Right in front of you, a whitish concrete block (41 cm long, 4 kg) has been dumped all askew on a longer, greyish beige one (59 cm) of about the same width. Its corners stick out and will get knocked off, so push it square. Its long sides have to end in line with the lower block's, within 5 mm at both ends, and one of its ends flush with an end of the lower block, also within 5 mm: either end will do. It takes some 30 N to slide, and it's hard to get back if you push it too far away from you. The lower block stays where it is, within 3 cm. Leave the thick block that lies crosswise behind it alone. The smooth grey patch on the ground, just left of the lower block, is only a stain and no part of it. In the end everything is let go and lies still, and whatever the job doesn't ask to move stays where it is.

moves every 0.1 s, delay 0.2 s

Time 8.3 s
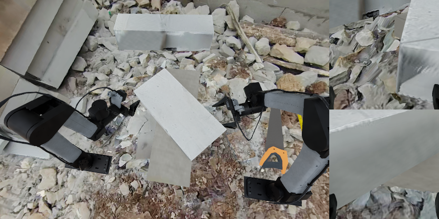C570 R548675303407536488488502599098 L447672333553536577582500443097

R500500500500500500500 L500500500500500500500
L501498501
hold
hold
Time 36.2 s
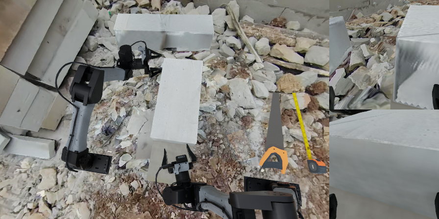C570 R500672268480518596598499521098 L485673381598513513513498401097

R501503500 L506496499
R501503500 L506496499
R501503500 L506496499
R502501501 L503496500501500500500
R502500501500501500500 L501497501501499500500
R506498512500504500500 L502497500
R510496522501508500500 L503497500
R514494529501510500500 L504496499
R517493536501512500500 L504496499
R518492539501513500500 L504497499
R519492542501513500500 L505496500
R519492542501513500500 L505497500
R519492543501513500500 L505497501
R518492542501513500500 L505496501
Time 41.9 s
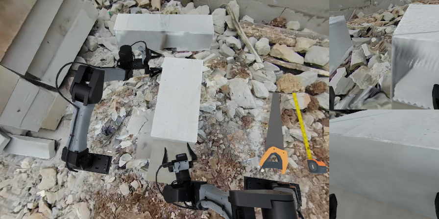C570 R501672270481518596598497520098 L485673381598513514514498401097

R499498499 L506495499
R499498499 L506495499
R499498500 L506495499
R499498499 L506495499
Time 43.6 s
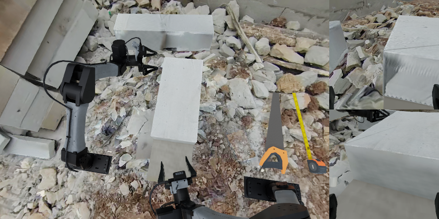C570 R498661255480519596598498520098 L479666379599514508508494401097

R499493501 L485478510505497499500
R499495500 L493486505503498499500
R499497500 L501497500
L502504499
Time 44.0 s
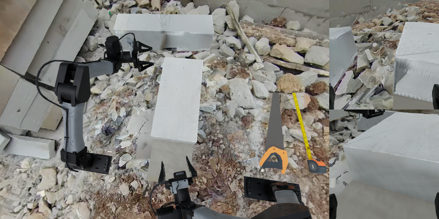C570 R498660255480518596598499520098 L472658383598513513513499401097

L503504499
L503504499
L503504499
L502504499
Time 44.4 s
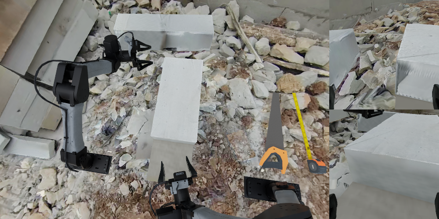C570 R498660255481518596598499520098 L472658383598512513513499401097

L501504500
L500504501
L499504501
L499504501
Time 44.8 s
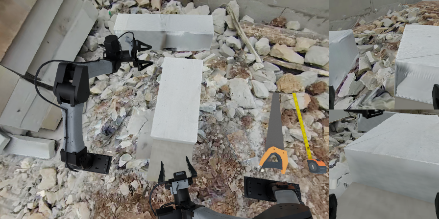C570 R498660255481518596598499520098 L473658382598512512513499401097

L499504501
L500504501
L499504501
L499504501
L500504501
L500503501
L499503501
L500503501
L500503501
L499503501
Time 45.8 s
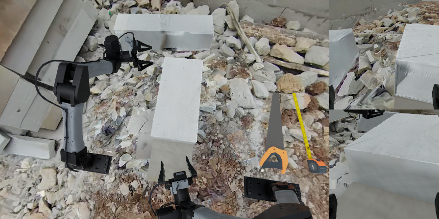C570 R498660255481518596598499520098 L473659382598512513513499401097

done
